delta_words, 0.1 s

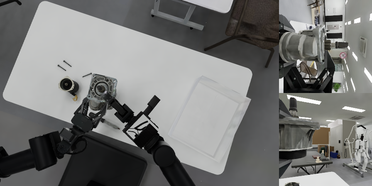R -127 818 78, -72 0 70, 1 100 0, 75. L -158 854 58, 56 0 83, 83 1 -56, 55. Camera 1156, 0 99 10, 100 0 0

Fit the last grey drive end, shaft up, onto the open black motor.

R right 0 close 41 L up 2 away 1 tipaway 0 close 6
